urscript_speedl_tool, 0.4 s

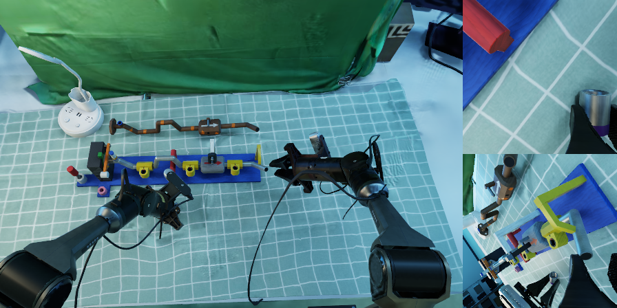R 134 784 336, -68 67 30, 45 70 -55, 26. L -152 884 249, 18 97 17, 68 0 -73, 22. Camera 902, 1 90 43, 100 -2 0

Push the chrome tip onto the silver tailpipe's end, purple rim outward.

speedl(in_tool([0.000, 0.000, 0.000, 0.00, 0.00, 0.00]), a=5) # right
rq_move(187) # right
speedl(in_tool([0.018, 0.001, -0.066, 0.00, 0.00, 0.00]), a=5) # left
rq_move(233) # left
